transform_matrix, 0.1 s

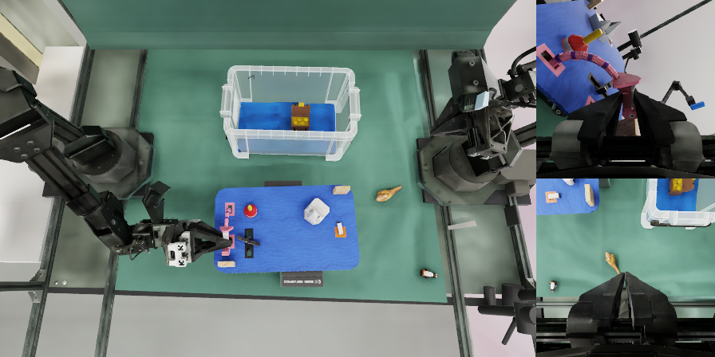R -28 -272 311, 0 43 -91, 100 1 0, 0. L -219 126 191, 4 -100 -2, -46 -3 89, 11. Camera -302 24 873, 30 2 -95, 2 -100 -1
right matrix: -0.008 1.000 -0.003 -0.028 0.905 0.009 0.425 -0.272 0.425 0.001 -0.905 0.311; gripper: 0.000
left matrix: 0.886 -0.462 0.044 -0.219 0.032 -0.034 -0.999 0.126 0.463 0.886 -0.016 0.191; gripper: 0.011

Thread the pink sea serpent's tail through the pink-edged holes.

right matrix: -0.010 1.000 -0.003 -0.028 0.905 0.010 0.425 -0.272 0.425 0.002 -0.905 0.311
left matrix: 0.936 -0.349 0.043 -0.209 0.036 -0.024 -0.999 0.125 0.350 0.937 -0.010 0.195; gripper: 0.000
